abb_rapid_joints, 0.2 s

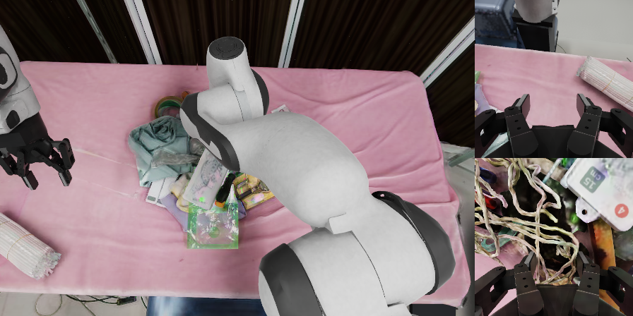R joints 23 51 2 -79 -2 130 141, 667 52 52, 0 -1 -100, -34 94 -1, 50. L joints 13 12 6 -113 3 90 142, 407 409 233, -56 -12 -82, -20 98 0, 59. Camera 252 5 859, 36 2 -93, 8 -100 1
T_ROB_R: MoveAbsJ [23.3,50.5,1.7,-79.1,-2.3,129.8,140.7], vmax, fine, tool0;
T_ROB_R: g_MoveTo 49.7;
T_ROB_L: MoveAbsJ [13.2,11.9,6.3,-113.2,3.1,90.4,142.0], vmax, fine, tool0;
T_ROB_L: g_MoveTo 59.5;

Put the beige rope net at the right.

T_ROB_R: MoveAbsJ [23.2,47.6,1.8,-79.6,-2.2,127.2,140.6], vmax, fine, tool0;
T_ROB_R: g_MoveTo 10.1;
